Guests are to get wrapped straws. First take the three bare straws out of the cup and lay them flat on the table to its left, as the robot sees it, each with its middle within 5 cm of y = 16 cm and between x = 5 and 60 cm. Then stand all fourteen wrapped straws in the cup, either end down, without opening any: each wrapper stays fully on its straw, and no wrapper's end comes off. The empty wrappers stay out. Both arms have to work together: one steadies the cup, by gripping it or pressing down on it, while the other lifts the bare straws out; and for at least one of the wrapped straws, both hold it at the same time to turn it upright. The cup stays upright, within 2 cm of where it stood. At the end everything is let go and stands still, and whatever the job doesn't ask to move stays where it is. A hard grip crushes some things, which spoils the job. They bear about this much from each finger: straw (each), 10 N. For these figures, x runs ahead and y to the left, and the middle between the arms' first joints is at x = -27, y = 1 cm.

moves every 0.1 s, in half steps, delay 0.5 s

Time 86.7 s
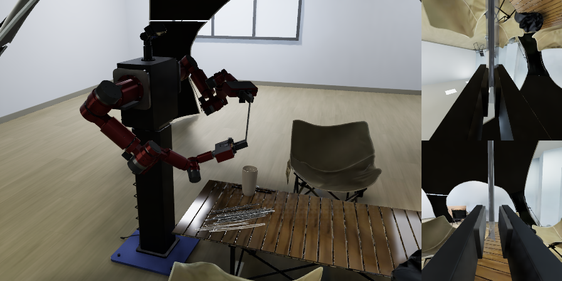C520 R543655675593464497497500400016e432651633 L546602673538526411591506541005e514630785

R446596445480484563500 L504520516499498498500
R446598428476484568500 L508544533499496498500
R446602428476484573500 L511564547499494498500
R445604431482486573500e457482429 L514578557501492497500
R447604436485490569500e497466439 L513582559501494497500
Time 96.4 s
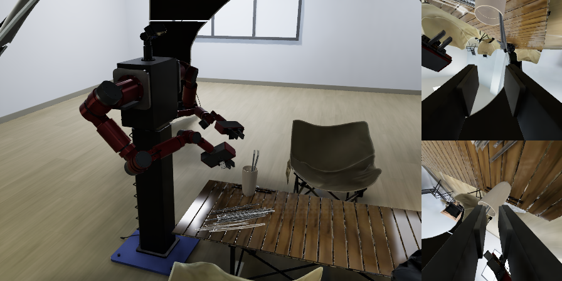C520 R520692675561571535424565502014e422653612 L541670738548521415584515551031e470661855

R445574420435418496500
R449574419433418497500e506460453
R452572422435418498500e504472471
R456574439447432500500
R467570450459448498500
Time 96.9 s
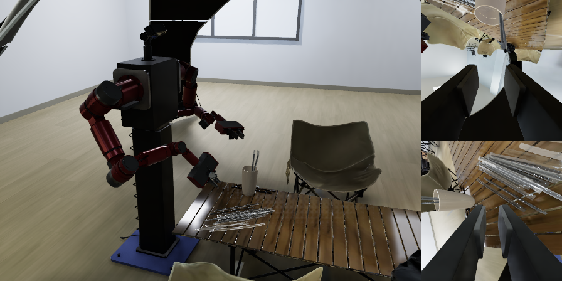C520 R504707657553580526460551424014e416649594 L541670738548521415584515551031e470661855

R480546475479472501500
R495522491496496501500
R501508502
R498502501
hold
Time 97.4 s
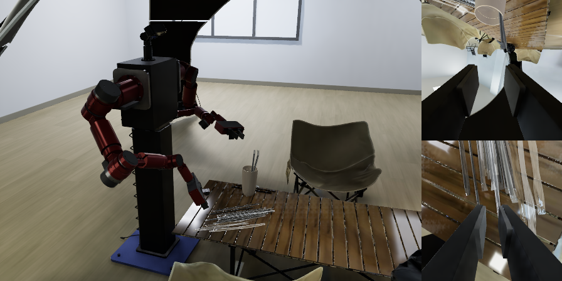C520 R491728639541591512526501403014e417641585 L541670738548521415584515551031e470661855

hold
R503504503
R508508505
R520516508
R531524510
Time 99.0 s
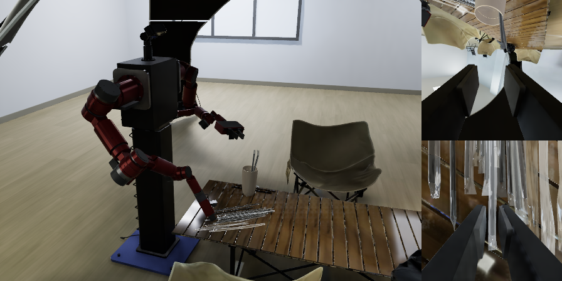C520 R502740641541591511527499404014e426644595 L541670738548521415584515551031e470661855

R500502500
R500504500
hold
hold
R500500500
hold
R500498500
R497496499
R499498498
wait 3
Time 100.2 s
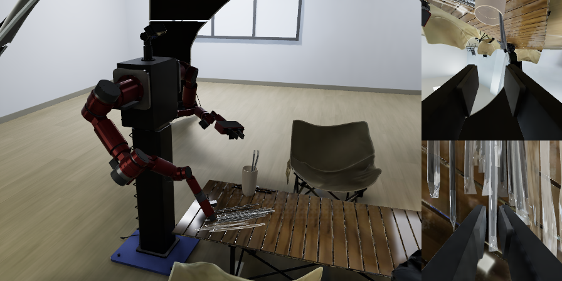C520 R502740641541591511527499404014e426644595 L541670738548521415584515551031e470661855

R502500499
R504502499
hold
hold
R500500500500500500492
R500500500500500500492
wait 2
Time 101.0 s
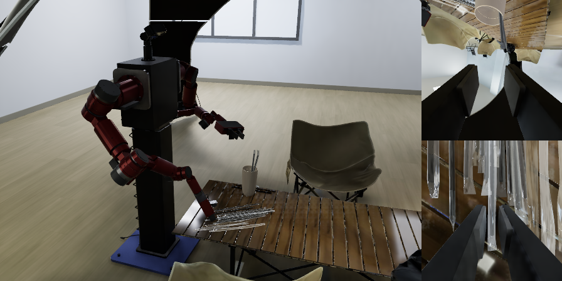C520 R502740641541591511527499404014e426644595 L541670738548521415584515551031e470661855

hold
hold
R500490500
R500482500
R499460498504506500500
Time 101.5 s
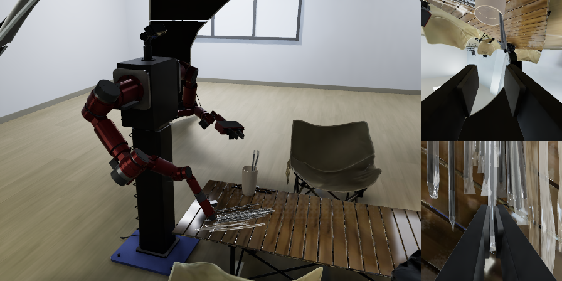C520 R502740641541591511527499404004e426643594 L541670738548521415584515551031e470661855

R499442498510510503500
R497426497526526507500
R492416495540542511500
R493436492531534508500
R495458493521522505500e472502481
R497480497511512502500e481506494
hold
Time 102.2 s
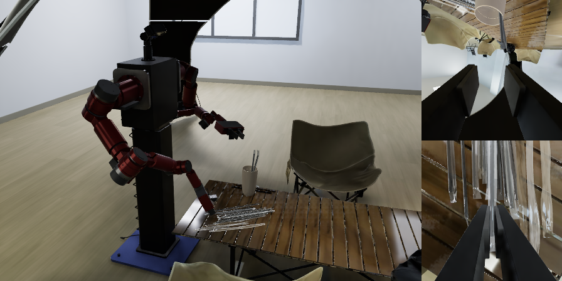C520 R500725641539590518513514402004e424640589 L541670738548521415584515551031e470661855

hold
hold
hold
R506484511510506503500
R514470520519512506500
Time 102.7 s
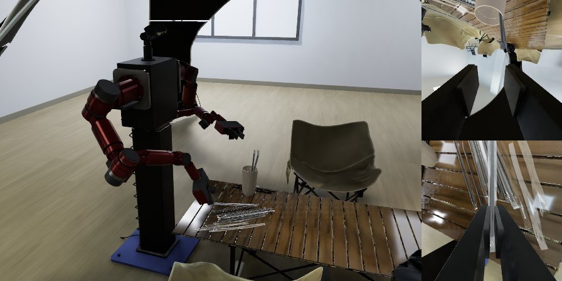C520 R500718640539589525498528404004e420638583 L541670738548521415584515551031e470661855

R530436540538524510500
R540406558556534513500
R549390565563538515500
R550386567568542516500e502518516
R551384569568542517500e496532525
R546390573568542517500
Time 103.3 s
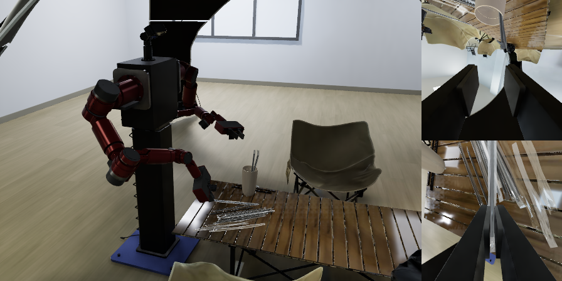C520 R503708647537584539482548414004e421638584 L541670738548521415584515551031e470661855

R548388574568542517500
R543394571567540520500
R554396576563544526500
R555408580557542534500
R562414588554542542500
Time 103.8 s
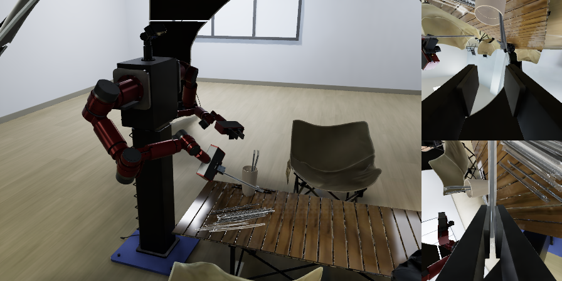C520 R517677665548555568447580473004e423641589 L541670738548521415584515551031e470661855

R571420593551544552500e561518637
R574428596547542559500e576488649
R573434601547540564500
R558468583535530549500
R543502565523520534500
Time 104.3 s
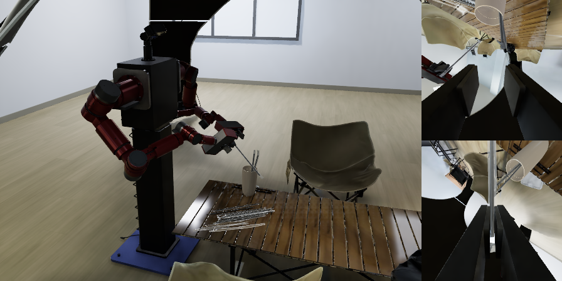C520 R531654682564536568428558537004e429645604 L541670738548521415584515551031e470661855

R523558532512512521500
R508590516502502510500
R502614506499500509500
R500612504498500505500e480520527
R497604503498500505500e484514527
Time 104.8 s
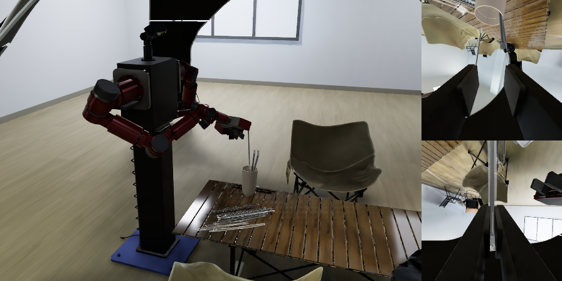C520 R549647703565546560433499574004e443641633 L541670738548521415584515551031e470661855

R498588505500500506500
R499568503
R498552501499500503500
R498534501
R501520502
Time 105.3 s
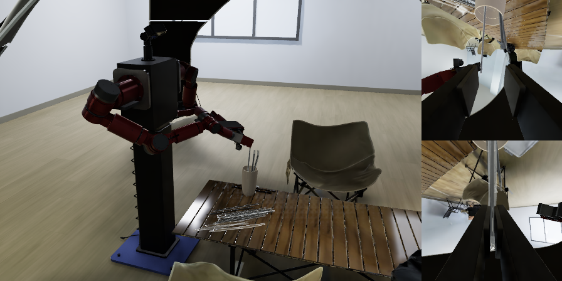C520 R550675705563551559433496574004e442642640 L541670738548521415584515551031e470661855

R501510502
hold
hold
hold
R497498499498500501510
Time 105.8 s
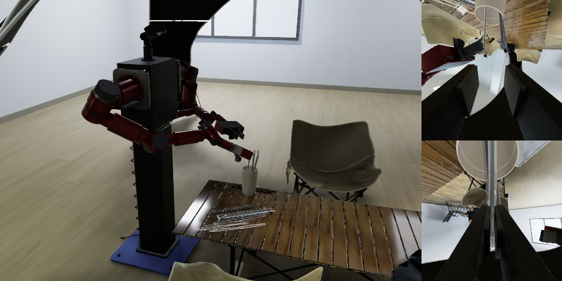C520 R550685705562552559433495574004e441642643 L541670738548521415584515551031e470661855

R497498499498500501510
R480492482
R463484463
R446496447482490492500
R437506440462480484500
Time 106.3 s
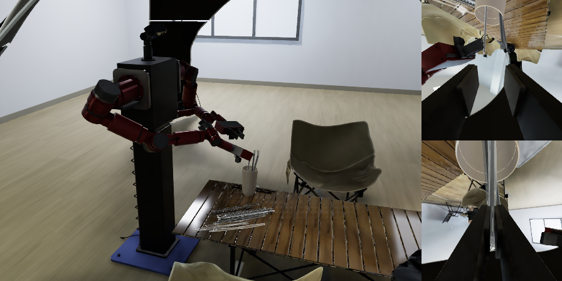C520 R550685705562552559433495574012e439644641 L541670738548521415584515551031e470661855

R431522434439466473500
R425534430419454466500
R423540430415450465500
R426542431417448465500
R428548431420442468500
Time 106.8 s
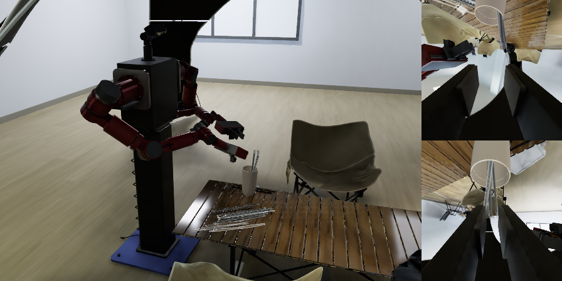C520 R539683696560557556428510568014e433650632 L541670738548521415584515551031e470661855

R431554434424436473500e462502433
R437560432426430478500e471492432
R439566439431428485500
R447570436432422489500
R449576436434418494500
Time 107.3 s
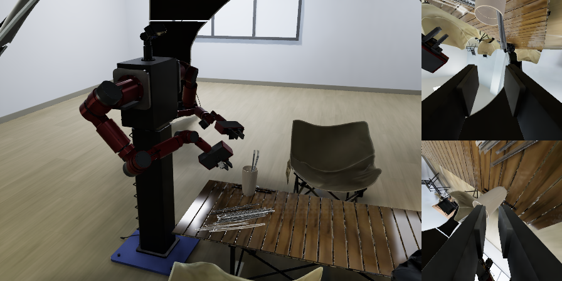C520 R517694677560573533427567485014e423653612 L541670738548521415584515551031e470661855

R452576434435416496500
R454574438434416499500
R462572448444430499500e512486491
R472568459459446498500e501504504
R480550480479472501500
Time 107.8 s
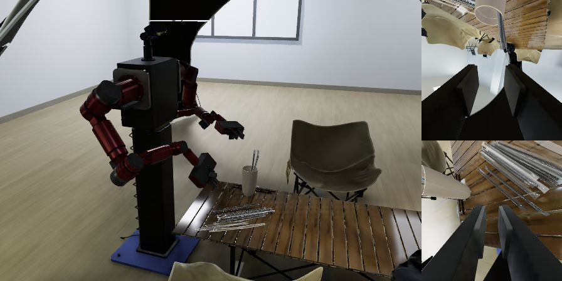C520 R503711663550583524472542414014e421648598 L541670738548521415584515551031e470661855

R493524494496496501500
R500510500
R498504501
hold
hold
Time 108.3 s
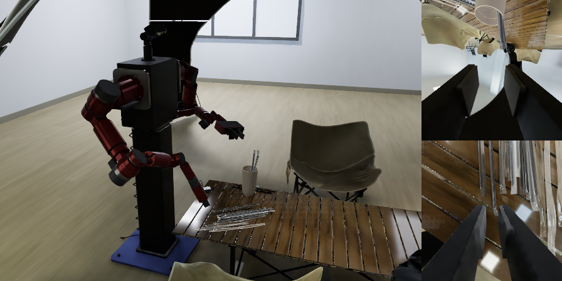C520 R494729651540591512528500404014e424643593 L541670738548521415584515551031e470661855

R505504502
R510506503500498500500
R524512506497496499500
R533518509
R538522510500496500500
R538526511500494500500
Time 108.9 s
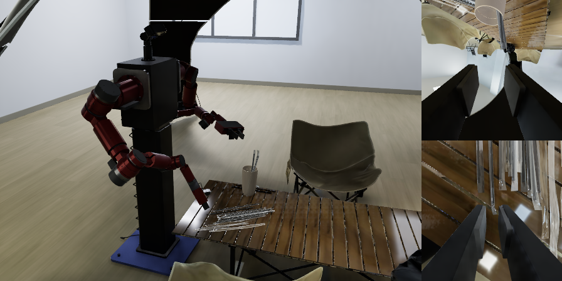C520 R494731651540591512527500404014e426643595 L541670738548521415584515551031e470661855

R529524509
R515522507
R508516504
R501510502
R498506501
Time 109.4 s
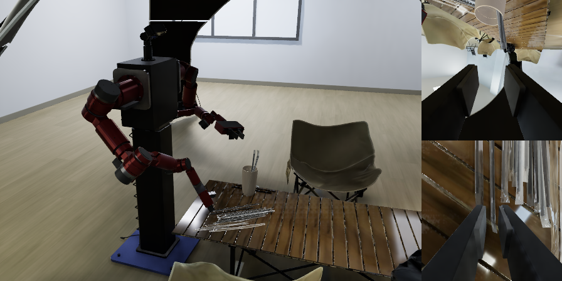C520 R502736653540591513531500405014e430643599 L541670738548521415584515551031e470661855

R500504500
R500502500500500500493
R500502500500500500493
hold
hold
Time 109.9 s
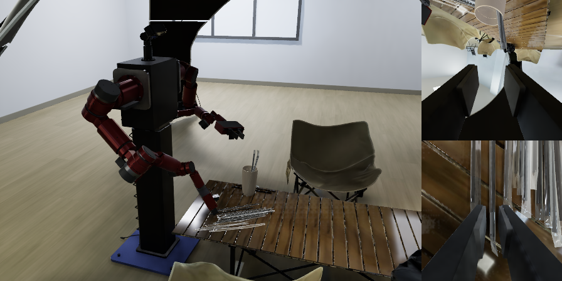C520 R504739654540591512531499405014e432644604 L541670738548521415584515551031e470661855

hold
hold
R500490500
R500482500
R499460498504504500500
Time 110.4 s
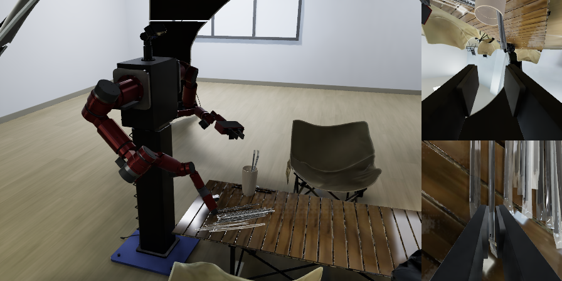C520 R505740654540591512531499405007e432644603 L541670738548521415584515551031e470661855

R497442499510510503500
R496426495526528507500
R492416496540542511500e462498450
R493436494531534510500e463504464
R492458496522524507500
R499480496510512503500
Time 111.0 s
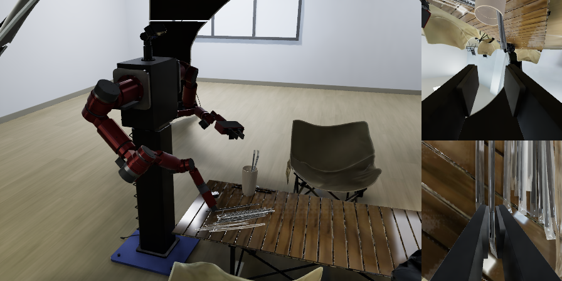C520 R503732655539591514528503404007e431642599 L541670738548521415584515551031e470661855

R501496497
hold
hold
hold
hold
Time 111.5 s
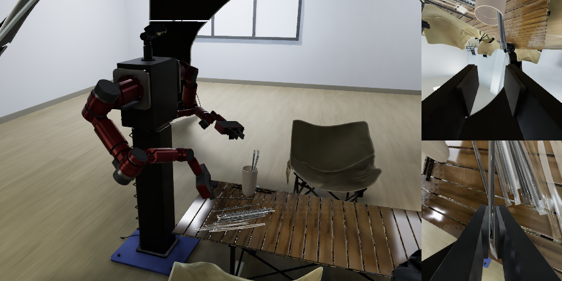C520 R502718654538589526501527404007e426641591 L541670738548521415584515551031e470661855

R507482508510508505500
R513464519520514508500
R532426540540530515500
R544396556558544524500
R553378564564548523500
R554376565567548525500e509514524
R554374565567548526500e504524535
R552376571568550528500
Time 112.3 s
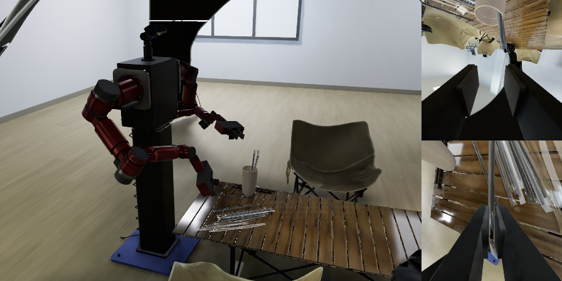C520 R506706660535585540481548415007e428640592 L541670738548521415584515551031e470661855

R550378567567550526500
R550376567567550526500
R548382566565548527500
R548382567565548527500e505538583
R562402571558552541500e528522616
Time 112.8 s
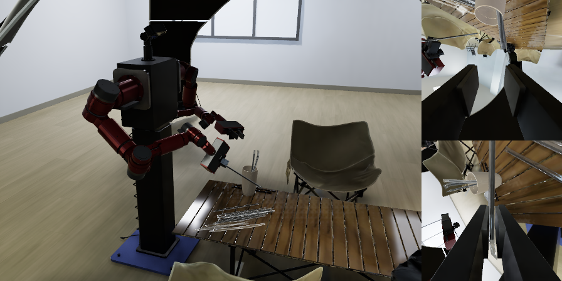C520 R519676676541562567439573469006e431641598 L541670738548521415584515551031e470661855

R573422576553552557500
R573456571540544558500
R571488561531538557500
R543540542515522535500
R517580524503508514500e493506545
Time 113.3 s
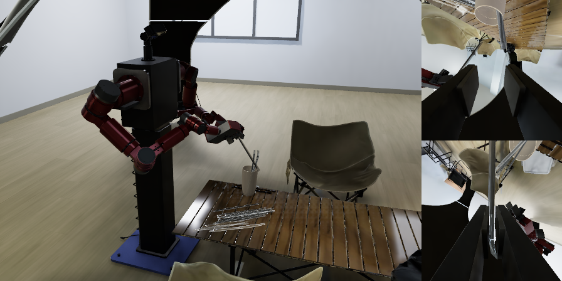C520 R537644694565536567424538553006e436644616 L541670738548521415584515551031e470661855

R505612509497502510500e478524532
R500620506496500506500
R501612502495500504500
R499604503
R499580503496500501500
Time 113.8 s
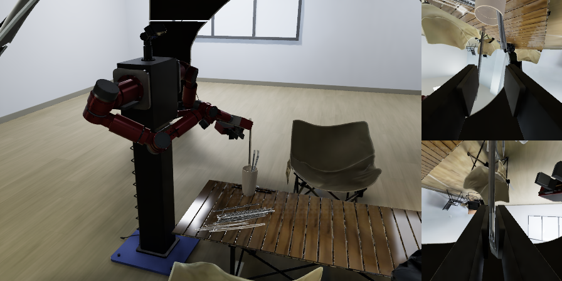C520 R550650703566547558433502574006e444639636 L541670738548521415584515551031e470661855

R498560501
R499538503499500503500
R499524503
R498510501498500501508
R497502499498500501508
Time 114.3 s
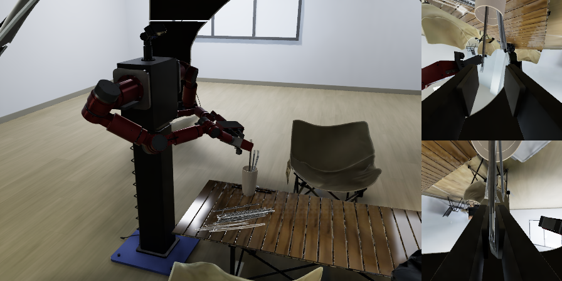C520 R551677704565551556433503574006e440643642 L541670738548521415584515551031e470661855

R481492484
R462484467
R449496453482490492500e461542442
R440502447465480485500e462536437
R436524441440466477500
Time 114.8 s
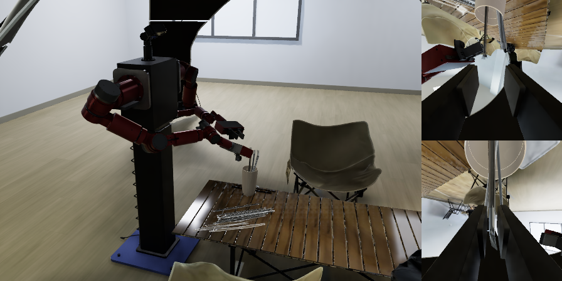C520 R550683705564552556433503574014e439644642 L541670738548521415584515551031e470661855

R434536441422456469500
R434542441417452466500
R433546439415446467500
R439552444421442471500
R441558443423438475500e477500443
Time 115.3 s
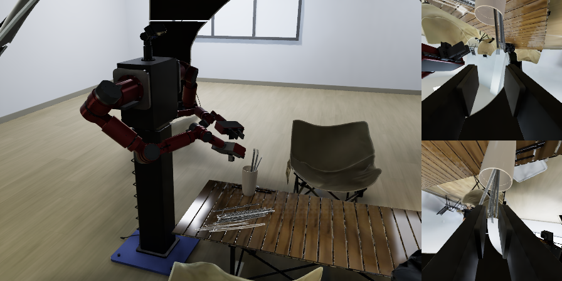C520 R534683692562562548423536552014e431652628 L541670738548521415584515551031e470661855

R448562445427430480500e486490443
R450568450431426485500
R457572448433422491500
R460576449435418496500
R465574447435418496500
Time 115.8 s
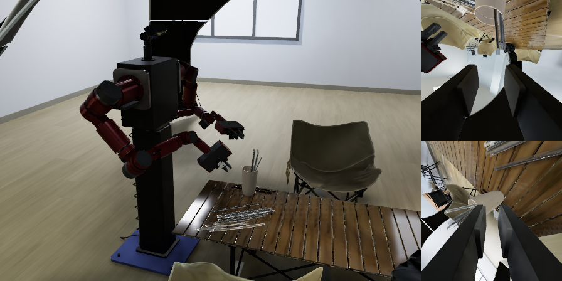C520 R518697677560574530435567464014e426651611 L541670738548521415584515551031e470661855

R466576449435418496500e527472488
R472572459446432499500e517490505
R474572471460448500500
R489546487480474499500
R499522496496494500500
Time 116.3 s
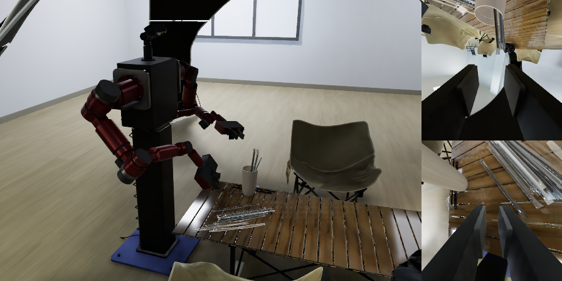C520 R506715666547586522489530405014e428645601 L541670738548521415584515551031e470661855

R498510501
hold
hold
hold
R504504500
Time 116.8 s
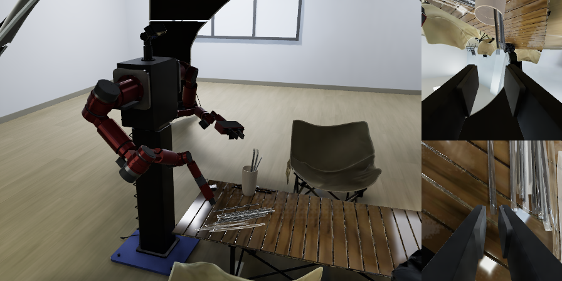C520 R502730660541590512527500404014e432643601 L541670738548521415584515551031e470661855

R510506503
R522512507498498501500
R532518512498496501500
R537522514
R539526513500496500500
R527524509
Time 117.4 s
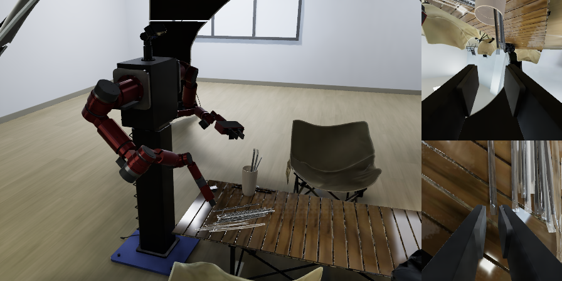C520 R503731660541591512528500404014e434643605 L541670738548521415584515551031e470661855

R517522506
R506516504
R499510503e493512511
R500506500e492510507
R499506503
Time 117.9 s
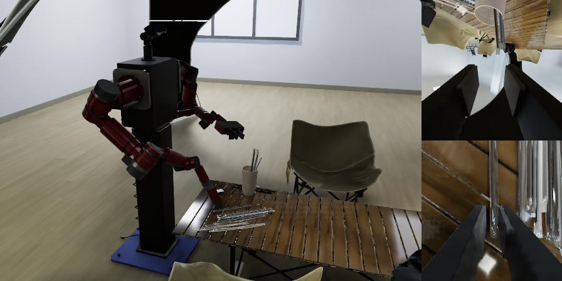C520 R511737663540591513530500405014e438642612 L541670738548521415584515551031e470661855

R500502500500500500493
R500500500500500500493
hold
hold
hold
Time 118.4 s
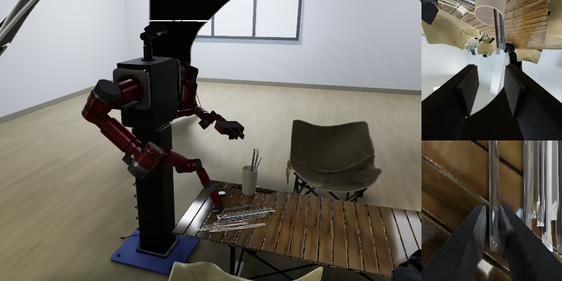C520 R512740663540591512530500405011e438644615 L541670738548521415584515551031e470661855

hold
R500492500
R500482500
R499460498504504500500
R497442499510510503500
R494426496524528508500
R492416496538542511500
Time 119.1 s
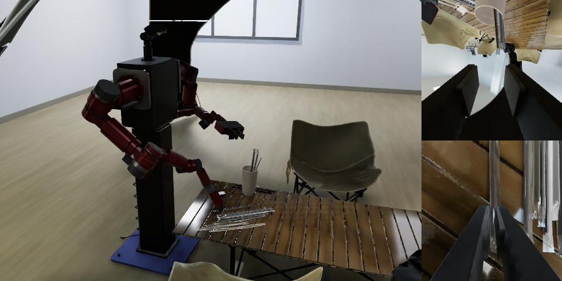C520 R512739663540591512531500405007e437643614 L541670738548521415584515551031e470661855

R495436493533534509500e470508458
R496458495522522507500e472512476
R496484500512512504500
R499496498
hold
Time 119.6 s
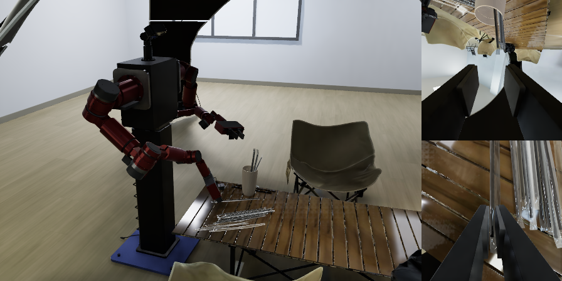C520 R510721663538590522509521403006e436641605 L541670738548521415584515551031e470661855

hold
hold
hold
hold
R505482507510506503500
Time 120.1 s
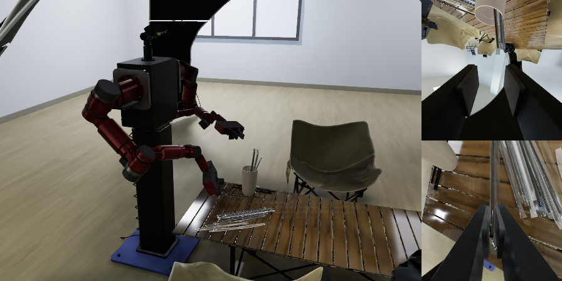C520 R510717663537589527499530405006e432641600 L541670738548521415584515551031e470661855

R507464514520514508500
R518426525540530517500
R526394537560542525500
R534376541567548526500
R537370542570550528500e489516506
R536368546572552529500e485528516
R533372550573552531500
R541378553567554533500
R548388555563554537500
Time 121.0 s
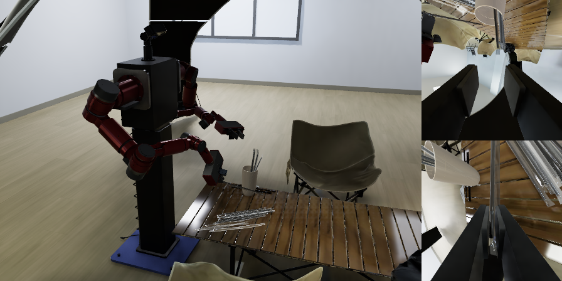C520 R515692672535575556460566437006e432641599 L541670738548521415584515551031e470661855

R558396564558556542500
R566406569554556548500e538504592
R576410579551556552500e554488617
R580418584549556557500
R564456570538542546500
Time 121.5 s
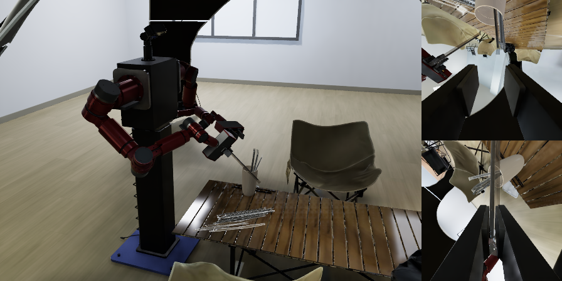C520 R528660685552546572423561516006e434643608 L541670738548521415584515551031e470661855

R547490557527530533500
R526548531512518521500
R508588516503504509500
R503612508501502508500
R501616504498500507500e481520528
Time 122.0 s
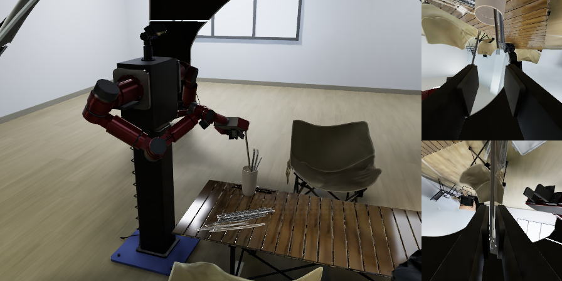C520 R546643701564545563427508568007e442641627 L541670738548521415584515551031e470661855

R499604503498500507500e485514529
R498590505500500506500
R500570504
R499552503497500503500
R499534503
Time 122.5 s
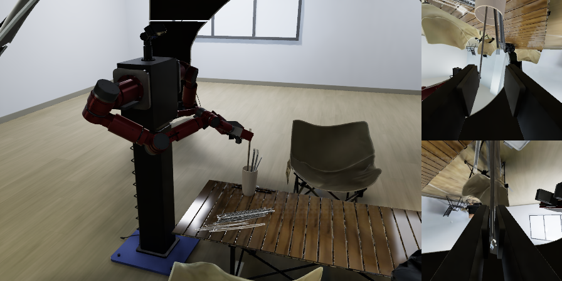C520 R550668705563550559433496574006e443641639 L541670738548521415584515551031e470661855

R499520503
R498508501500500500508
R497502499500500500508
R480492480
R463484463
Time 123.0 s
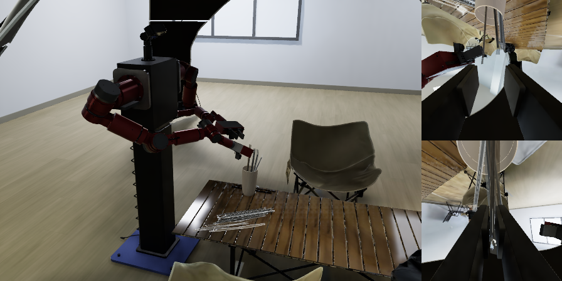C520 R550682705562552559434495575006e441642642 L541670738548521415584515551031e470661855

R448498440480488492500e462542433
R440506428460478483500e464534426
R436524413436464472500
R434538407419454466500
R436542402414450463500
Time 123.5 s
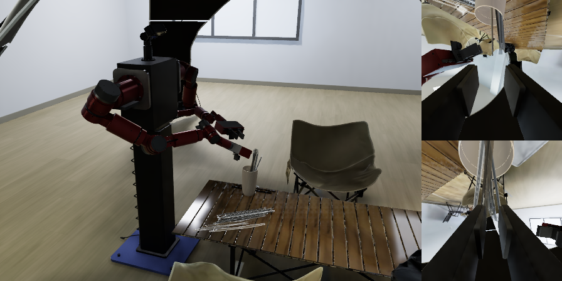C520 R546681702562552559433495574014e438646637 L541670738548521415584515551031e470661855

R436544406414448463500
R440550407419442466500e452506426
R441558409423436471500e453500426
R446562411428432478500
R448570411428426484500
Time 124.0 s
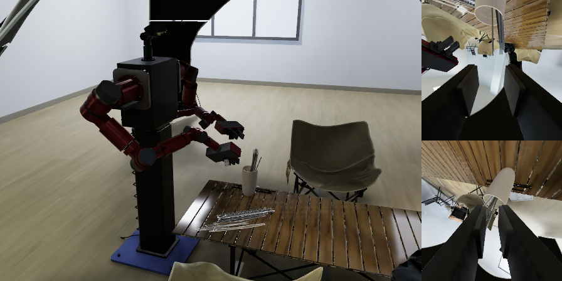C520 R529687680559568543419551530014e428652617 L541670738548521415584515551031e470661855

R456572410432420489500
R457576411434416494500
R462574409432416495500e511456455
R464576413433414497500e511466472
R471574432448430498500
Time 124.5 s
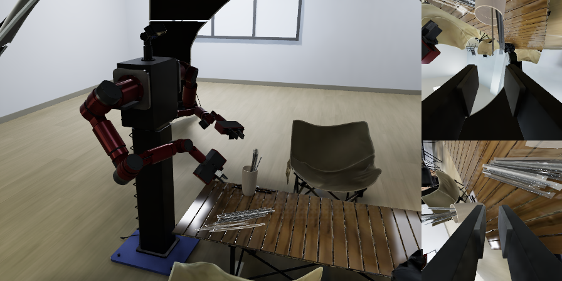C520 R512704655555579527454556431014e420647596 L541670738548521415584515551031e470661855

R477572443459444498500
R486550467477470500500
R497524491494496500500
R501508502
hold
